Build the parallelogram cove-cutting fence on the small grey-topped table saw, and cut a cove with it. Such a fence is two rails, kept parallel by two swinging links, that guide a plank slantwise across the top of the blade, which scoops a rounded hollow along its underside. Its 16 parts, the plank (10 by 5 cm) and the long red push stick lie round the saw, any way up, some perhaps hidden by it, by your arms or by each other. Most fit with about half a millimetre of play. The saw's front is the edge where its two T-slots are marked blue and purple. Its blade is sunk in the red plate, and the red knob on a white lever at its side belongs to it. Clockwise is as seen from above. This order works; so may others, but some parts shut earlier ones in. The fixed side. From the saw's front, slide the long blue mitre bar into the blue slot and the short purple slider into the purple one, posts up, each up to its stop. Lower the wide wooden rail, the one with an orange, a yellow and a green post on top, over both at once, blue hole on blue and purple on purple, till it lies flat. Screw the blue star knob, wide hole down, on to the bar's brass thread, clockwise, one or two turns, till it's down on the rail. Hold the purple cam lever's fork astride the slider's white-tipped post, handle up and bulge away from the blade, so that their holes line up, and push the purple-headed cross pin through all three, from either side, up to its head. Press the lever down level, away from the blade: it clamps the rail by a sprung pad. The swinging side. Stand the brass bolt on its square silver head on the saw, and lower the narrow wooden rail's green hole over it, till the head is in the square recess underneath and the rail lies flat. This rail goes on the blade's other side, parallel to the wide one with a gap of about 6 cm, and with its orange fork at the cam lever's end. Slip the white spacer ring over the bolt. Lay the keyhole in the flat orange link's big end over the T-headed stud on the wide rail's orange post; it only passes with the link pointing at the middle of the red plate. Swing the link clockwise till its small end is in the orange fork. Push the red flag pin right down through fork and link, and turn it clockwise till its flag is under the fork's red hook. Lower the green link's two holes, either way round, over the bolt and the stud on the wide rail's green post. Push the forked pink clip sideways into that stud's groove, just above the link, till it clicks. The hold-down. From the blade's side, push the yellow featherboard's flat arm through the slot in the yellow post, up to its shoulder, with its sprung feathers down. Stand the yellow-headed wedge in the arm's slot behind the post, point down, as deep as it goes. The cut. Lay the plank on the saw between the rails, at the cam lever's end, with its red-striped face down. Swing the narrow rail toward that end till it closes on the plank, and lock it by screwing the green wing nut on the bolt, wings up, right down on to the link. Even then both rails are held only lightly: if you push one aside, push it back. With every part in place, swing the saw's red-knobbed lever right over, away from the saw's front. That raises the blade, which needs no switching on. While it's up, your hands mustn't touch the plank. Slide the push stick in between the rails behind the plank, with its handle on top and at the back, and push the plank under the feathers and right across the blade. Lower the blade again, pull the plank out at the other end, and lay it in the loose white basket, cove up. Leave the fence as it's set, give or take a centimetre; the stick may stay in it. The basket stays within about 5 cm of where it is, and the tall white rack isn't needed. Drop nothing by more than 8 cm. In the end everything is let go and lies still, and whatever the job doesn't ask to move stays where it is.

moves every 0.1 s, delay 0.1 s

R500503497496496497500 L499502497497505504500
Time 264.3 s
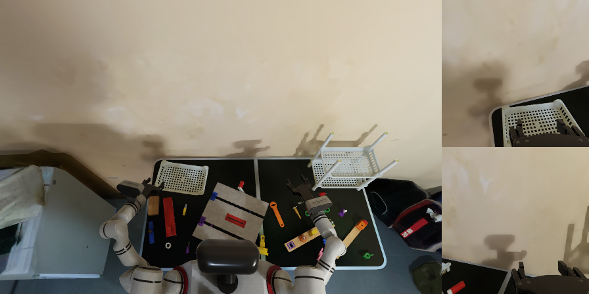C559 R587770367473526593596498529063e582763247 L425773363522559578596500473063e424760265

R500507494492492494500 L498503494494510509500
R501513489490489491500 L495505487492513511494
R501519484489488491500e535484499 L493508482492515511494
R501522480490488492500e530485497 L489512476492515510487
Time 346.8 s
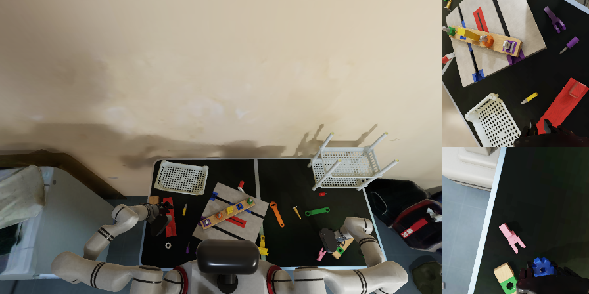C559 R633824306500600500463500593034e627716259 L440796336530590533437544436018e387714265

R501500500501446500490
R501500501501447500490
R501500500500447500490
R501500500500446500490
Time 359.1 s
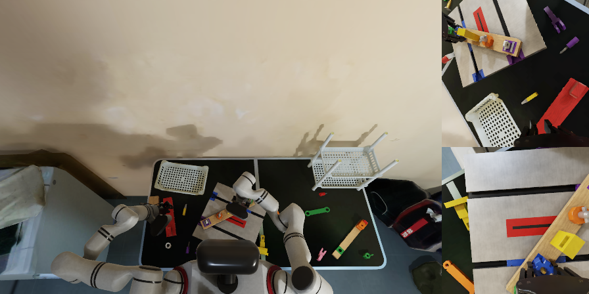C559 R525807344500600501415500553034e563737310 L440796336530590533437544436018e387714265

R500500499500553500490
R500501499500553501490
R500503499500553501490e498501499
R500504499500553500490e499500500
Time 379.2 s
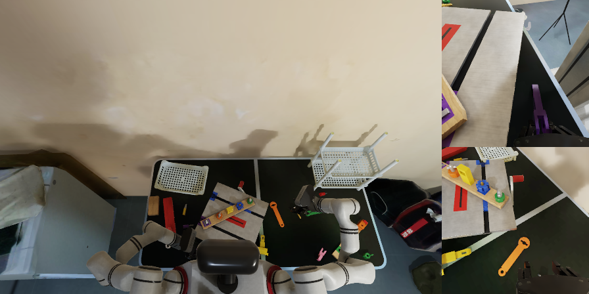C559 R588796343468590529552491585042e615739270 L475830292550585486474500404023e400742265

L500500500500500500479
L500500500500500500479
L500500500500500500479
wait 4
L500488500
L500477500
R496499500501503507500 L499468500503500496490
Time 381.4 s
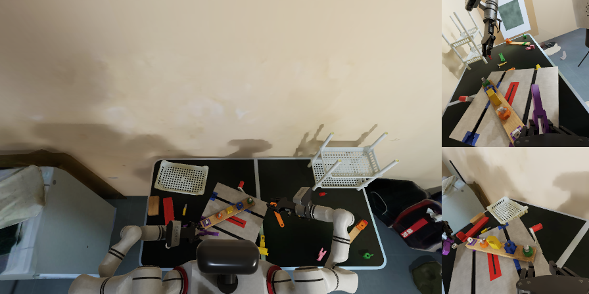C559 R559788343430562536563529573031e605751264 L481795310577562515492534406022e395736250

R465493501498502512500 L516490534506498492490
R465493502498502513500 L516492534505497493490
R464493502498501513500 L516492534506497493490
R465494502497502513500 L516494533506497493490e520520513
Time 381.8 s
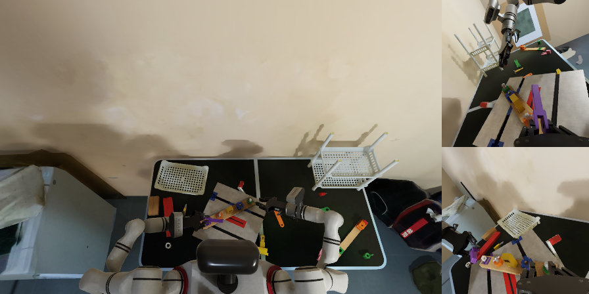C559 R543785343421549536558543570027e598756263 L487792325583551524500543410022e401743256

R465494503497502513500 L516496533505497492490e522521513
R465496505496501514500 L517498532506497492490
R467498505496501515500 L516498531505497493490
R478497504498500510500 L511498520503498495490
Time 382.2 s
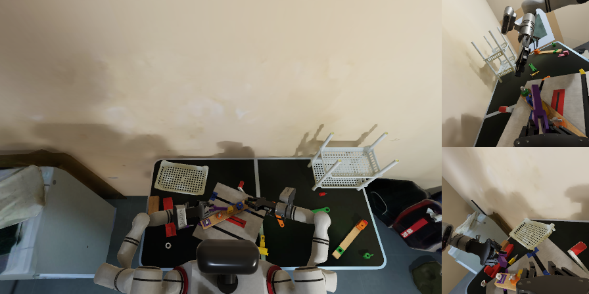C559 R529783344414536536550556566027e591760263 L493791338586541532508550414022e408750261

R482499504498500508500e496501503 L510498517503498495490
R483500505498500508500e498500504 L509500517504498495490
R484501505497500508500 L509500516504498495490
R487500505498500507500 L507500513503498496490
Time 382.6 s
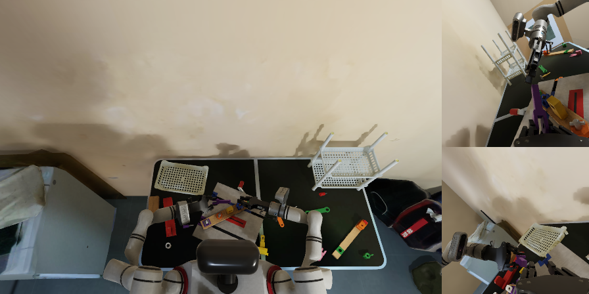C559 R522783345410527534544563564027e588761264 L496792345587535536513554417022e413754264

R491500503499500504500 L505499507501499497490
R494500502 L504499506501499497490
R494501503e506498500 L504501507502499497490
R493502503e508497500 L504502506502499496490
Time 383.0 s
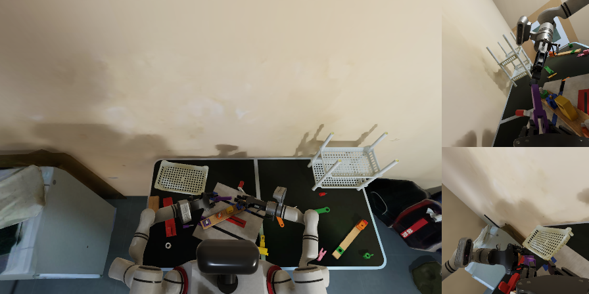C559 R518784346409522534540567562027e586762266 L497792349587529539517556419022e417756266

R496502503 L504500506503499496490
R496502503 L504500506502498496490
R495501503 L504500506502498497490
R495501502 L503500504
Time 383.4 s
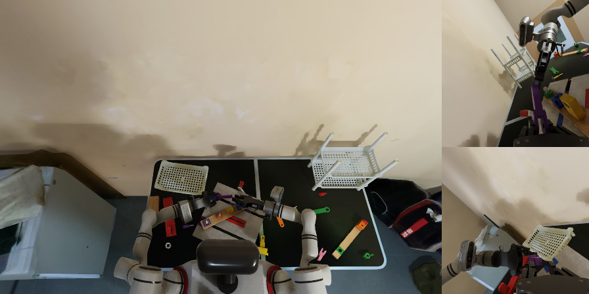C559 R516784347409522534540567562027e587761266 L498793352588525541521558421022e420758267

R498501501 L502499502
Re506498500
Re506498500
R502501501
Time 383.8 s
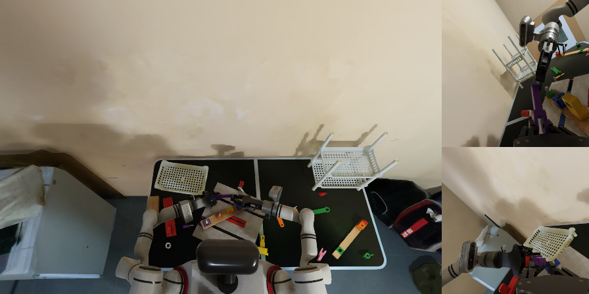C559 R514784347408522534539567563027e587761267 L499794353588523542522558422022e422758267

R502501501
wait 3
R495503503
R489505505
R489503503500500501500
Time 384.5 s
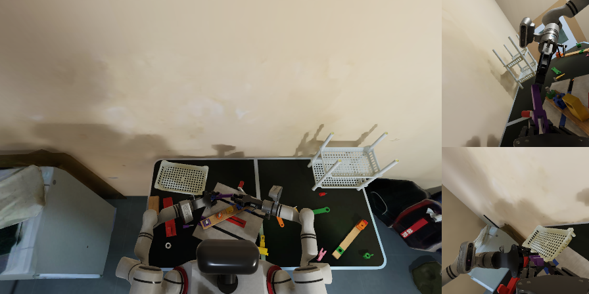C559 R514785348409522534540567562027e587761267 L499793353588523542522559422022e422758267

R490502503
R490502504e502498503
R489501503e504498504
R495501503
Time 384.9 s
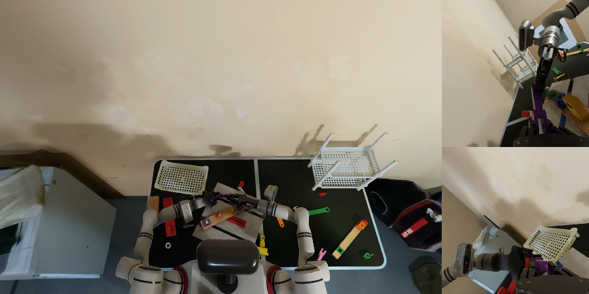C559 R509786349409521534539568562027e586761268 L499793353588523542522559422022e422758267

R496501503
R494501503
R492501502
R492502502e504498503
